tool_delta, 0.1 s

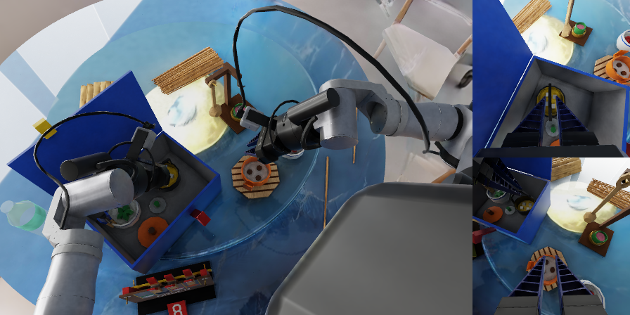R 31 686 381, -62 76 18, 28 0 96, 22. L -201 715 345, 20 76 62, 95 0 -31, 23. Camera 825, 0 89 46, 100 0 0

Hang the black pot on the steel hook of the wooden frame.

R500500500500500500501 L512499473500500500501
